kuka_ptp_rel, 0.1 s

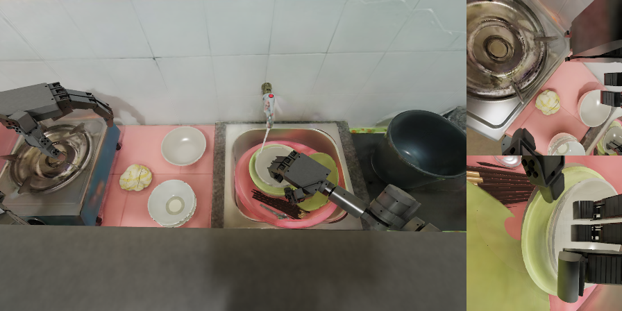R joints -106 78 -122 91 133 -22 39, 352 -157 -22, 0 20 -98, -94 -33 -7, 24, tips -59 -74 130, -63 -103 127, -39 -119 125, -6 -90 64. L joints -95 -67 -146 99 -94 -110 -122, 381 426 220, -34 -11 -93, 88 -40 -27, 123, tips -62 50 146, -92 188 127, -71 215 121, -11 105 32. Torso joints 59. Base. Head 0 60. Camera 61 -2 700, 48 3 -87, 2 -100 -2

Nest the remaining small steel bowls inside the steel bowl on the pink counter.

R: PTP_REL {A1 0.14, A2 0.58, A3 0.53, A4 -0.98, A5 -0.05, A6 -1.12, A7 -0.24}
R: GRIP(24.7)
L: GRIP(123.9)
